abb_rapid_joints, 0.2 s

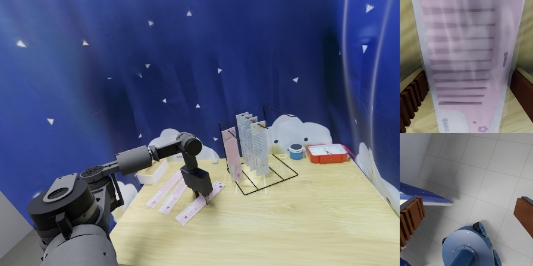R joints 92 9 -114 -65 -123 -107, 314 -486 417, 56 1 -83, -44 -85 -30, 68. L joints -10 12 -86 -89 83 -15, 415 622 12, 0 0 -100, 14 -99 0, 59. Base. Head 56 32. Camera 161 33 596, 44 80 -40, 79 -56 -24
T_ROB_R: MoveAbsJ [91.8,9.5,-113.7,-64.6,-122.8,-107.0], vmax, fine, tool0;
T_ROB_R: g_MoveTo 68.0;
T_ROB_L: MoveAbsJ [-10.2,11.7,-85.6,-89.2,83.1,-15.3], vmax, fine, tool0;
T_ROB_L: g_MoveTo 59.1;
Set_base [0.0,0.0,0.0];
Set_head [56.0,32.0];

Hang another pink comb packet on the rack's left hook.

T_ROB_L: MoveAbsJ [-10.2,11.8,-85.4,-89.3,83.1,-15.1], vmax, fine, tool0;
T_ROB_L: g_MoveTo 48.5;
Set_head [55.9,32.0];
